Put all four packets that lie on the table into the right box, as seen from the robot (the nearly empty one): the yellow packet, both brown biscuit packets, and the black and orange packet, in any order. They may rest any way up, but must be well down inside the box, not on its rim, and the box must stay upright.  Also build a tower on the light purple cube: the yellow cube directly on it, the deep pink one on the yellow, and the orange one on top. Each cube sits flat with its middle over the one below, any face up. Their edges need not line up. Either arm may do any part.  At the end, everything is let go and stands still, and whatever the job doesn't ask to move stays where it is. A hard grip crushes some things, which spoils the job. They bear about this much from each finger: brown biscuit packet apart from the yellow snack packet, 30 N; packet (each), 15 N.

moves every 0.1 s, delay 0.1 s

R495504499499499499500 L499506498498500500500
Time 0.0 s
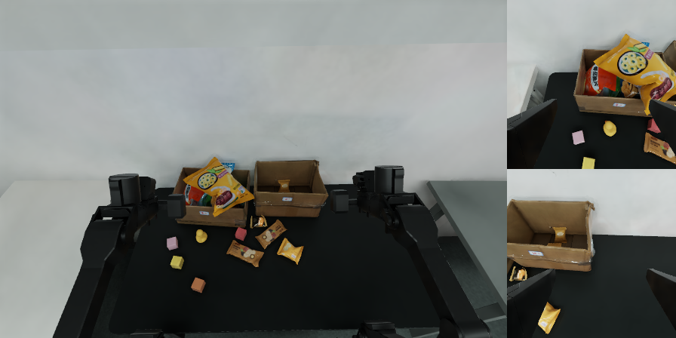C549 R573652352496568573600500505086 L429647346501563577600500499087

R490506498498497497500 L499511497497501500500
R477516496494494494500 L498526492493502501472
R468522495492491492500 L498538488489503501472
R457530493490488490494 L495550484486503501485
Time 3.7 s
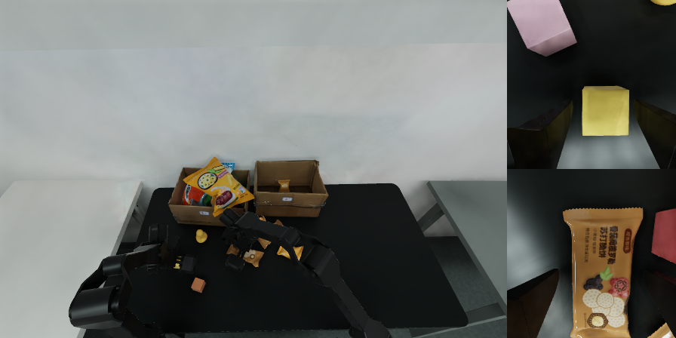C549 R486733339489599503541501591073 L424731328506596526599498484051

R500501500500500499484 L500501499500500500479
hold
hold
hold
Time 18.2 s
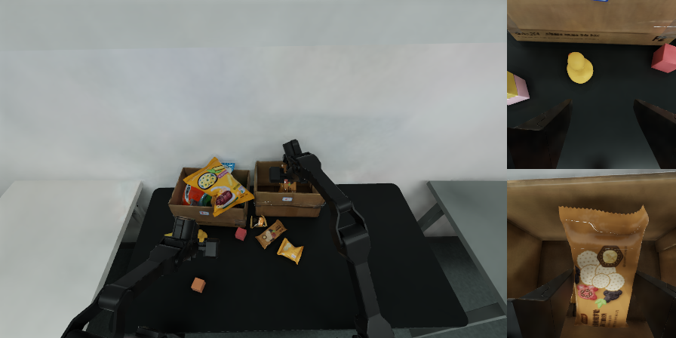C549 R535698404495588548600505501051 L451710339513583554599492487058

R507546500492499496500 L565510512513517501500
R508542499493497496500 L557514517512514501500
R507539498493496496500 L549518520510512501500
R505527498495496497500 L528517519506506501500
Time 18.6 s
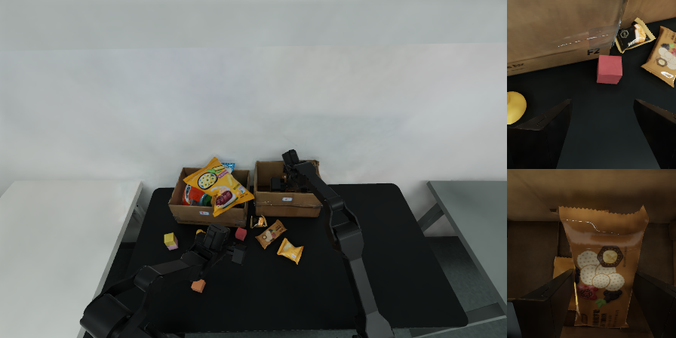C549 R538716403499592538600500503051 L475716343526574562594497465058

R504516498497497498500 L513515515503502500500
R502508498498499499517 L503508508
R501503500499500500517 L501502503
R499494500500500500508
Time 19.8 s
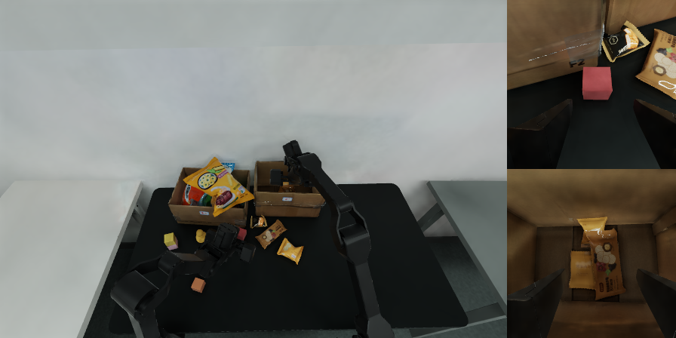C549 R536694396496591541600504500068 L480720348528571564592498461058

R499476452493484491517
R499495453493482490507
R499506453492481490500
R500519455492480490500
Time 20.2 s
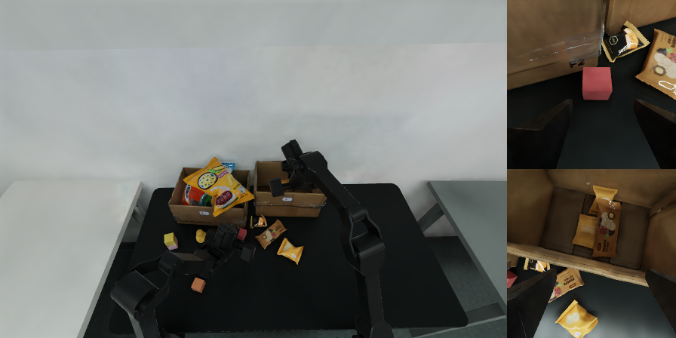C549 R535685378498595532597494523085 L480720348528571565592498461058

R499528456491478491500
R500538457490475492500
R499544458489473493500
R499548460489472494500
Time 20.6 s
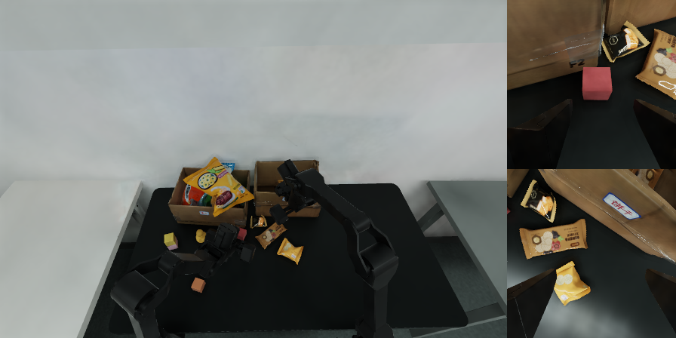C549 R534696360501598519583489554085 L480720348528571565592498461058

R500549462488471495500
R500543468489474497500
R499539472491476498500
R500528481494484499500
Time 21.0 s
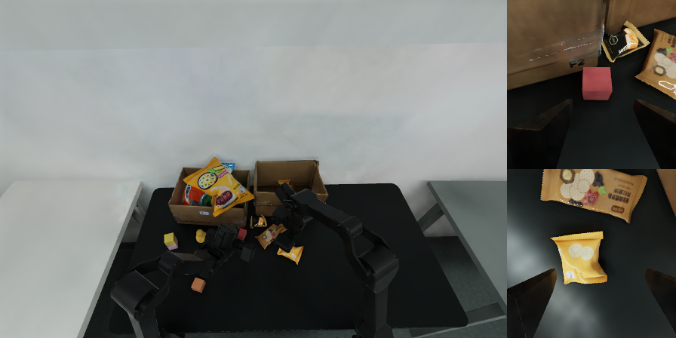C549 R534714345500600503557497582085 L480720348528571565592498461058

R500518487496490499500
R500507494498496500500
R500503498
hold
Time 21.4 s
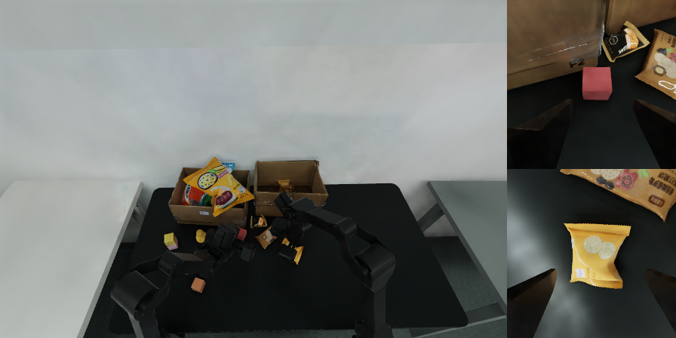C549 R534720340501600498546501589085 L480720348528571564592498461058

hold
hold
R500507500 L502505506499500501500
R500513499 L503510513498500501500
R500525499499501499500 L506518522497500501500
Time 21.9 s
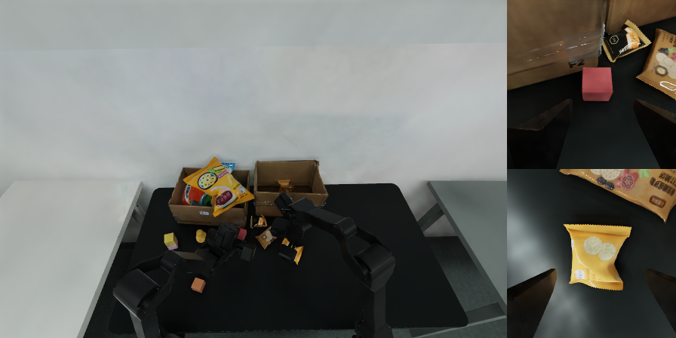C549 R534721341500600499546501589085 L481722349528572564592499462058

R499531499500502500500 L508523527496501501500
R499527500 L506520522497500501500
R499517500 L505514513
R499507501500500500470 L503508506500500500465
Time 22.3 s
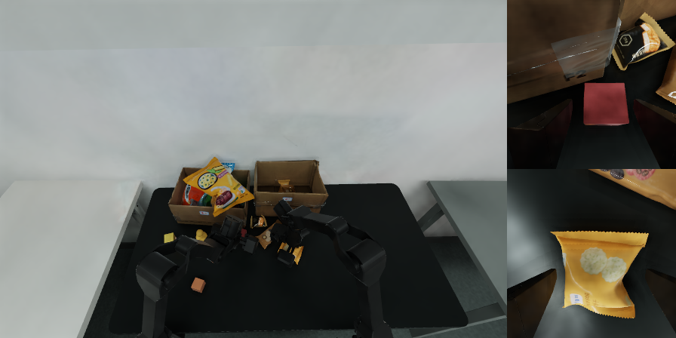C549 R534731340500600499547501588085 L483729358527575561592498461058

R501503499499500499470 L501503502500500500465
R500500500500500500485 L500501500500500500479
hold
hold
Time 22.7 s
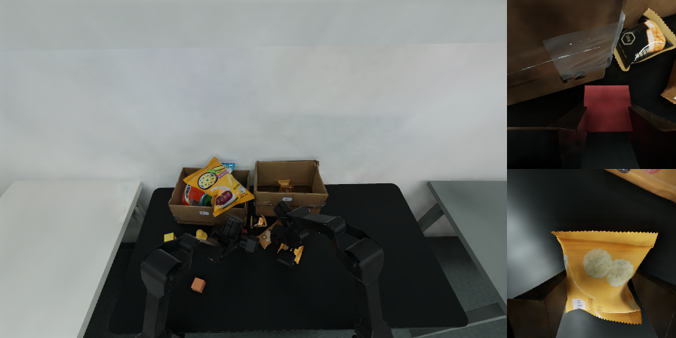C549 R534733340501600498547501588056 L484731359527575561592498461027

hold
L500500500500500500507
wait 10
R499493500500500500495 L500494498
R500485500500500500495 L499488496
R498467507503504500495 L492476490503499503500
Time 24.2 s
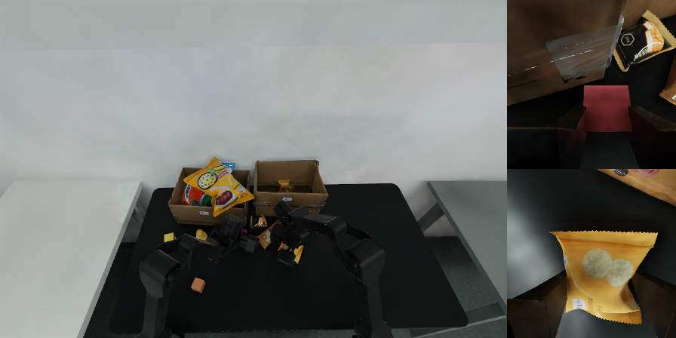C549 R534731340500600499547501588056 L484729358527575561592498461027

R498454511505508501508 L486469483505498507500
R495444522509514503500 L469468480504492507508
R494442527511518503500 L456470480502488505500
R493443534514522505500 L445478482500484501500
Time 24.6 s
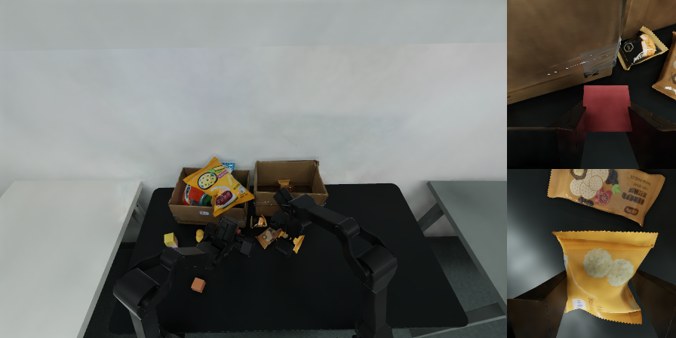C549 R532713346499600507559495581056 L475718352518573566594507467028

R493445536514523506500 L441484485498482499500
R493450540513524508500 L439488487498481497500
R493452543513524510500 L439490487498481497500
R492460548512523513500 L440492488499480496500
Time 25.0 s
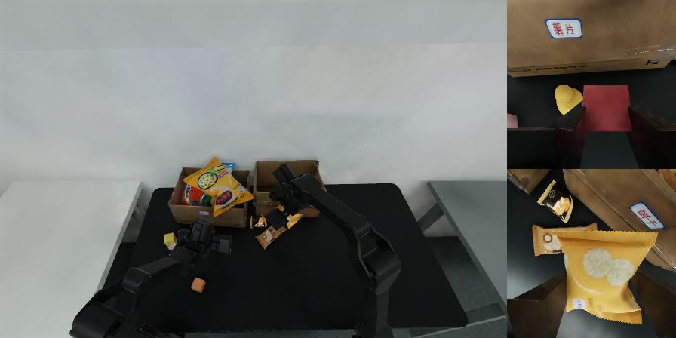C549 R529692362497596527582487556056 L452711347502574567599505491028

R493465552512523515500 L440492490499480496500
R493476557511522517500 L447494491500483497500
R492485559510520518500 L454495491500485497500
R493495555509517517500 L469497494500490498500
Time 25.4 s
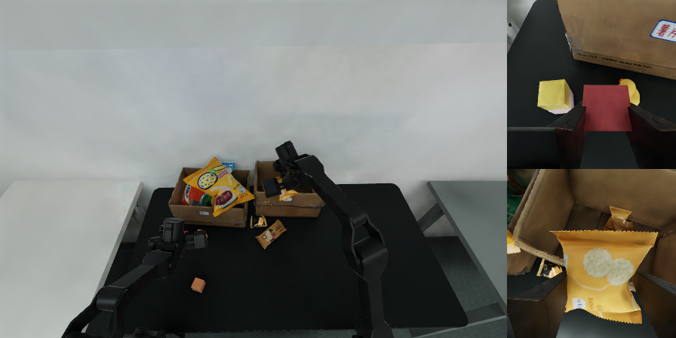C549 R527681384490589544597498526056 L429708344488575565598501518028

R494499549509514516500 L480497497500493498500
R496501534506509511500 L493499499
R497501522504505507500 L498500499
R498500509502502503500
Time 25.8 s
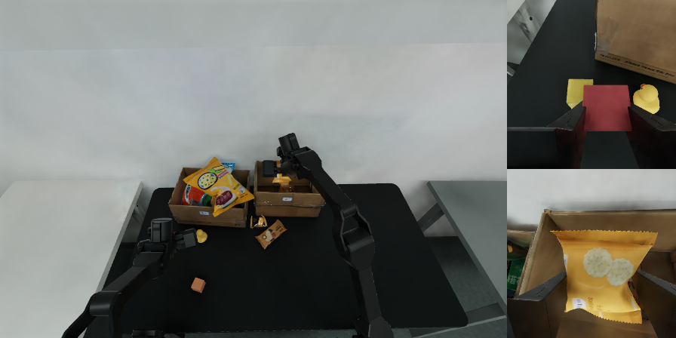C549 R525681401483581556599514509056 L422707343484575564597498525028

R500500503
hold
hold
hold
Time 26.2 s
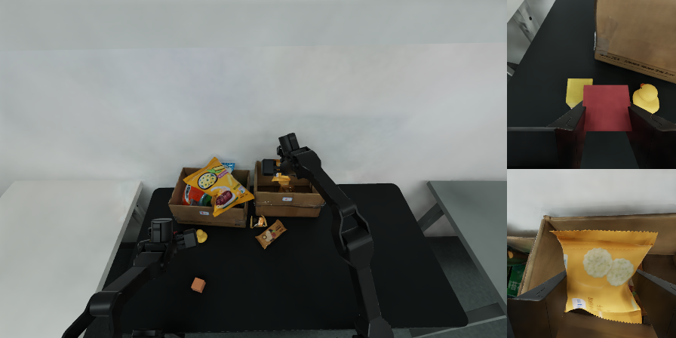C549 R525681402483580557598515508056 L423707343484575564597498525028

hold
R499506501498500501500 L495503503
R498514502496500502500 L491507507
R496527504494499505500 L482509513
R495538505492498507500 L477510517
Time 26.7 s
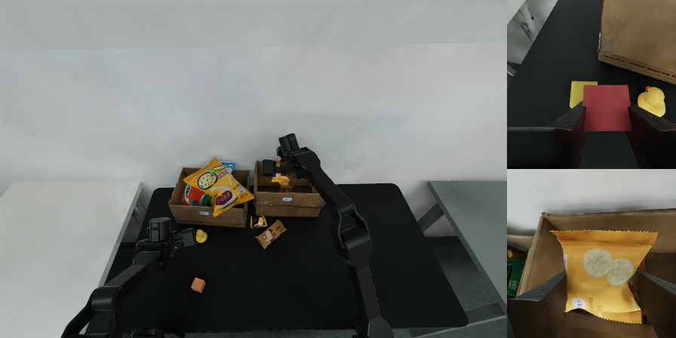C549 R524685403481582554598518508056 L420709345484575564596498526028

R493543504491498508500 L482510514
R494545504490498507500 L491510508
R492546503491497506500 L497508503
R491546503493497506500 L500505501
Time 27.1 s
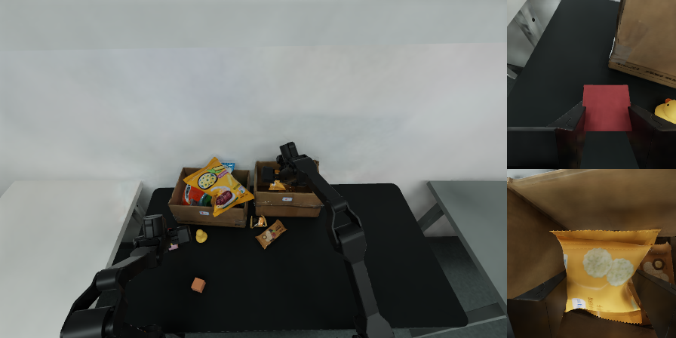C549 R522702404471585543595529506056 L414713349484575564597498526028

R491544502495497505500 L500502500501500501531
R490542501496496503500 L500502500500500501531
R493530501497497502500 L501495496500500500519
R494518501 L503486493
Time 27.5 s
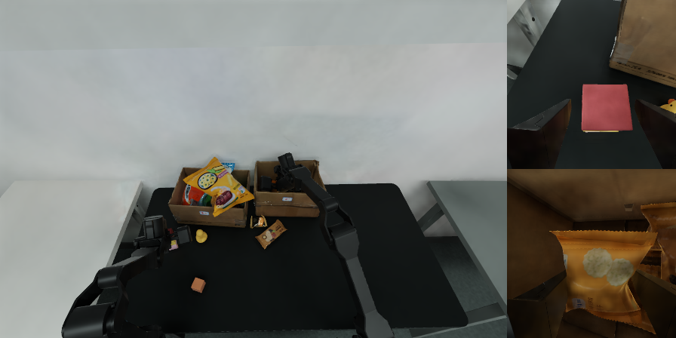C549 R518719404464586536593536508056 L414713349484575564597498526060

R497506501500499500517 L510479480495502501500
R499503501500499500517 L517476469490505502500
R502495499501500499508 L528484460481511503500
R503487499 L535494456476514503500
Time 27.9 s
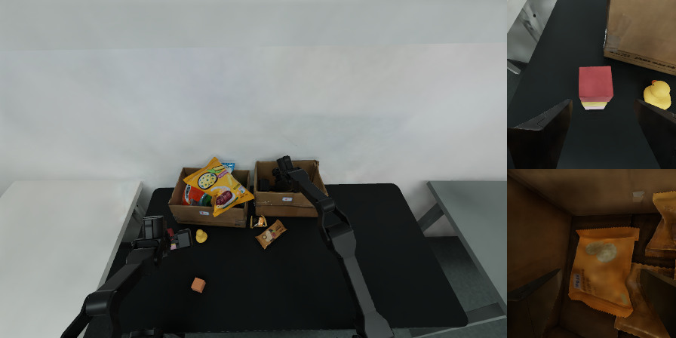C549 R517722404463586534593536509074 L419706340486580558598502521058

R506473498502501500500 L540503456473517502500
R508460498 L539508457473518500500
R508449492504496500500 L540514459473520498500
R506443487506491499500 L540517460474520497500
